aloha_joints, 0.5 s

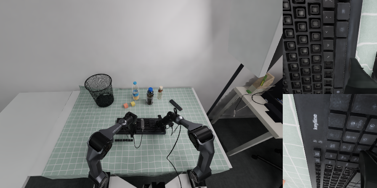R joints 19 107 -64 37 39 77, 343 -87 38, 12 41 -90, -98 -7 -17, 0. L joints -35 106 -73 1 60 57, 291 105 60, 0 0 -100, -100 3 0, 25. Camera -85 46 918, 67 -1 -74, -3 -100 0
[-0.604, 1.845, -1.268, 0.014, 1.053, 0.994, 0.25, 0.330, 1.872, -1.122, 0.641, 0.680, 1.348, 0.00]

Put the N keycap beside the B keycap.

[-0.539, 2.017, -1.470, 0.017, 1.102, 1.056, 0.25, 0.322, 1.904, -1.083, 0.615, 0.677, 1.344, 0.00]
